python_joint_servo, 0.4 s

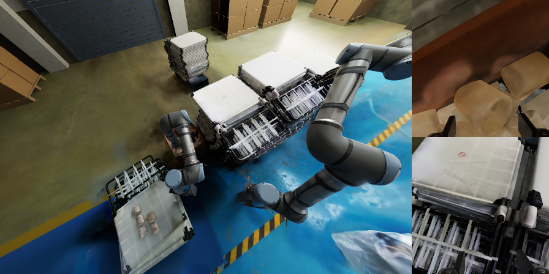R joints -113 -114 -43 -107 127 -80, 614 -519 1118, 31 52 -80, 85 -52 0, 60. L joints -65 -160 -107 10 74 -261, 603 341 293, 30 -16 -94, -94 -25 -25, 72. Camera -105 3 1592, 49 14 -86, 15 -99 -7
right.servo_j([-1.974, -1.993, -0.743, -1.872, 2.212, -1.392])
right.gripper.move(0.060)
left.servo_j([-1.140, -2.800, -1.867, 0.169, 1.299, -4.548])
left.gripper.move(0.072)

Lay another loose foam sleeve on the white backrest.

left.servo_j([-1.093, -2.677, -1.756, -0.174, 1.349, -4.867])
left.gripper.move(0.073)
